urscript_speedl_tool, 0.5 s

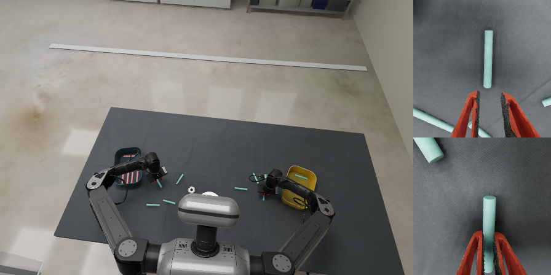R 356 1348 515, 0 100 0, 99 0 -16, 9. L -246 1296 575, 0 100 1, 85 -1 53, 19. Camera 1363, 2 83 56, 100 -2 0

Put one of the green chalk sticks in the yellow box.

speedl(in_tool([0.019, 0.115, -0.154, 0.00, -0.01, 0.24]), a=5) # right
rq_move(255) # right
speedl(in_tool([0.000, 0.000, 0.000, 0.00, 0.00, 0.00]), a=5) # left
rq_move(205) # left
